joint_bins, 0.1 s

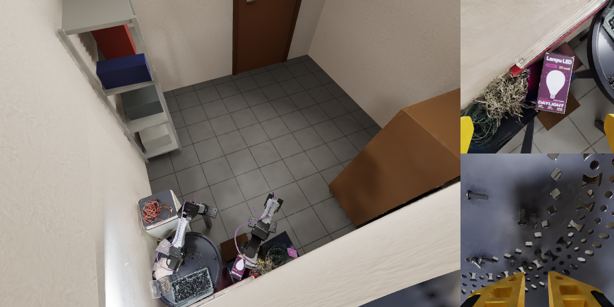R joints -4 110 76 -58 -1 7, 336 -255 36, -3 2 -100, -21 -98 -1, 13. L joints -16 79 98 -83 -7 -13, 281 172 297, 46 0 -89, -1 -100 0, 93. Camera 448 92 1635, -52 -13 -85, -24 97 0

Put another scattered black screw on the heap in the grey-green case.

128 129 127 130 128 128 35 128 128 128 128 128 128 255
